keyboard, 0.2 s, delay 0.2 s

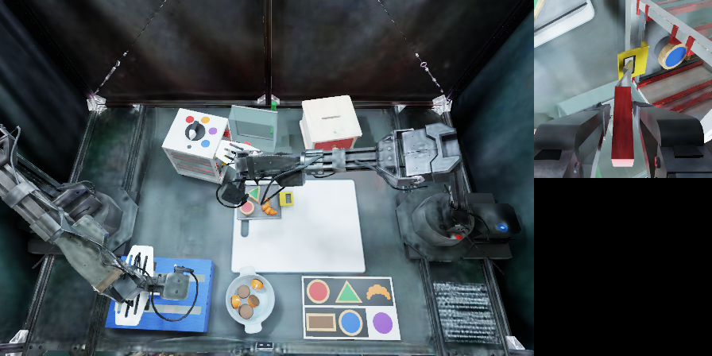R -77 744 424, -22 80 56, -88 -41 24, 15. L -282 749 75, -2 100 1, 4 -1 100, 40. Camera 878, -1 91 42, 100 1 0

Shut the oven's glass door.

R> r7 s1 x15 L> d1
